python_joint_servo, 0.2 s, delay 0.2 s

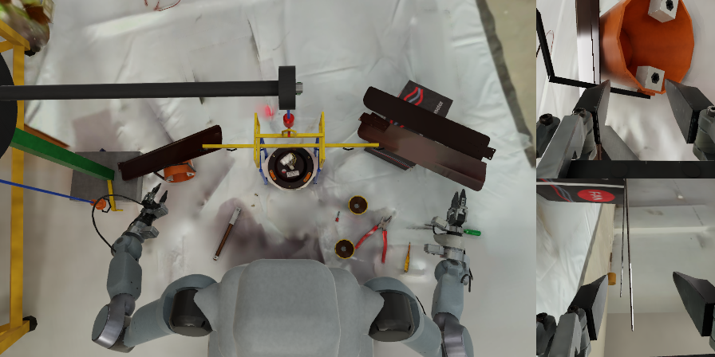R joints -91 54 35 56 -51 15 52, 333 -620 222, 98 -21 0, 1 3 100, 56. L joints 90 -41 -28 -63 23 -34 -6, 367 525 130, 84 -20 -50, -54 -36 -76, 45. Camera 127 -7 1591, 19 7 -98, 1 -100 -6
right.servo_j([-1.596, 0.941, 0.603, 0.981, -0.894, 0.254, 0.910])
right.gripper.move(0.056)
left.servo_j([1.567, -0.717, -0.485, -1.099, 0.407, -0.586, -0.097])
left.gripper.move(0.045)

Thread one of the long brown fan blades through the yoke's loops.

right.gripper.move(0.057)
left.servo_j([1.482, -0.739, -0.435, -0.954, 0.490, -0.570, -0.271])
left.gripper.move(0.046)
